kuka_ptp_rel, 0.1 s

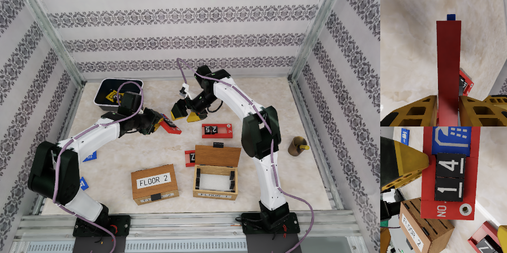R joints 26 126 117 -70 -47 2, 362 7 162, -20 71 -67, 41 -57 -72, 91. L joints -23 91 61 -19 17 -73, 373 103 132, 48 -50 -72, 51 -51 69, 16. Camera -167 -41 893, 56 2 -83, -1 -100 -3

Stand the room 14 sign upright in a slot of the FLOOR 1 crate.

R: PTP_REL {A1 0.03, A2 -0.17, A3 -0.36, A4 0.37, A5 0.01, A6 0.22}
R: GRIP(90.7)
L: GRIP(0.0)
